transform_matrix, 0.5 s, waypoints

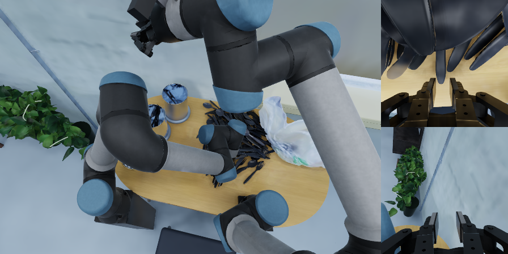R 298 104 670, 49 67 -56, 87 -32 37, 24. L 126 -148 27, -60 19 -78, -31 -95 0, 19. Camera -109 -30 975, 48 2 -88, 5 -100 1
right matrix: -0.072 0.869 0.489 0.298 0.667 -0.323 0.671 0.104 0.742 0.375 -0.557 0.670; gripper: 0.024
left matrix: 0.738 -0.305 -0.602 0.126 -0.237 -0.952 0.192 -0.148 -0.631 0.001 -0.775 0.027; gripper: 0.019

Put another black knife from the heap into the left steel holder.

right matrix: -0.073 0.869 0.490 0.298 0.666 -0.323 0.672 0.103 0.742 0.376 -0.555 0.671
left matrix: 0.738 -0.299 -0.605 0.126 -0.226 -0.954 0.195 -0.148 -0.636 -0.007 -0.772 0.021
